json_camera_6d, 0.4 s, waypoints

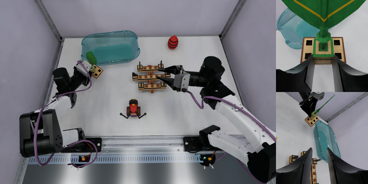R 87 -74 687, -99 -10 11, 5 -94 -34, 27. L -258 -112 893, 44 -66 61, 81 59 5, 31. Camera 872, -1 -48 -88
{"right": {"position": [0.087, -0.074, 0.687], "rotation": [-0.134, 0.327, -0.936, 0.054, -0.940, -0.336], "gripper": 0.027}, "left": {"position": [-0.258, -0.112, 0.893], "rotation": [0.390, -0.476, -0.788, 0.809, 0.586, 0.046], "gripper": 0.031}}

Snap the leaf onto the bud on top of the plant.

{"right": {"position": [0.087, -0.074, 0.687], "rotation": [-0.133, 0.327, -0.936, 0.054, -0.940, -0.336], "gripper": 0.028}, "left": {"position": [-0.373, -0.061, 0.927], "rotation": [0.037, -0.685, -0.728, 0.998, 0.064, -0.010], "gripper": 0.018}}
